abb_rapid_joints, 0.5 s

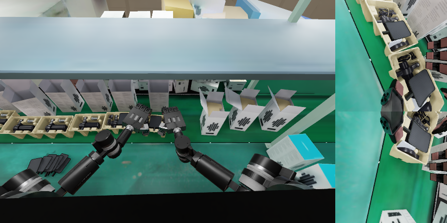R joints 134 -111 -140 -32 -71 34 99, 621 -11 118, 35 82 -46, 74 -54 -40, 108, tips -35 87 164, 46 201 220, 38 228 196, 37 247 164. L joints 52 88 133 57 47 -14 121, 637 139 119, 17 -76 -63, -89 -39 23, 107, tips -32 -94 161, 29 -206 204, 28 -233 181, 26 -252 149. Torso joints 47. Base. Camera 114 -1 950, 61 -2 -79, -3 -100 1
T_ROB_R: MoveAbsJ [134.3,-110.8,-140.0,-32.2,-71.4,33.6,98.6], vmax, fine, tool0;
T_ROB_R: g_MoveTo 107.7;
T_ROB_R: Set_thumb [-35.4,86.8,163.8];
T_ROB_R: Set_index [45.7,201.3,219.8];
T_ROB_R: Set_middle [38.5,228.4,195.8];
T_ROB_R: Set_ring [37.4,247.4,164.4];
T_ROB_L: MoveAbsJ [51.9,88.4,133.3,56.6,47.3,-13.9,120.7], vmax, fine, tool0;
T_ROB_L: g_MoveTo 107.1;
T_ROB_L: Set_thumb [-31.8,-93.5,161.2];
T_ROB_L: Set_index [29.3,-205.6,204.2];
T_ROB_L: Set_middle [27.6,-233.3,180.6];
T_ROB_L: Set_ring [26.3,-251.6,149.2];
Set_torso [46.5];
Set_base [0.0,0.0,0.0];

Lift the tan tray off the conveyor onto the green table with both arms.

T_ROB_R: MoveAbsJ [133.9,-113.4,-140.8,-29.8,-72.3,38.1,100.1], vmax, fine, tool0;
T_ROB_R: g_MoveTo 116.6;
T_ROB_R: Set_thumb [-35.6,86.7,163.8];
T_ROB_R: Set_index [67.1,209.0,225.7];
T_ROB_R: Set_middle [63.6,236.7,201.0];
T_ROB_R: Set_ring [62.9,256.0,168.9];
T_ROB_L: MoveAbsJ [51.8,86.1,134.8,57.6,44.5,-11.4,121.4], vmax, fine, tool0;
T_ROB_L: g_MoveTo 117.4;
T_ROB_L: Set_thumb [-32.0,-93.4,161.1];
T_ROB_L: Set_index [54.8,-216.4,210.2];
T_ROB_L: Set_middle [50.8,-243.8,185.7];
T_ROB_L: Set_ring [49.2,-262.1,153.4];
Set_base [0.0,0.1,0.1];
